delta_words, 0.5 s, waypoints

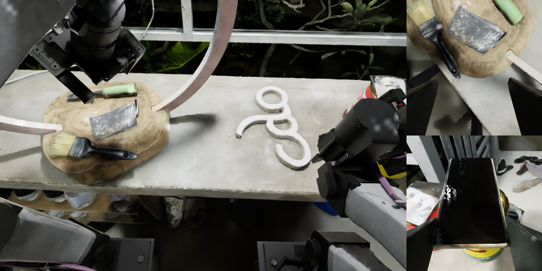R 397 400 225, 97 0 24, 24 13 -96, 81. L -185 326 298, -48 81 34, 58 0 81, 87. Camera 586, -1 87 49, 100 1 0

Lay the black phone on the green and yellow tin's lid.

R down 24 away 4 tipnear 6 cw 1 close 41 L right 0 tipaway 0 open 1
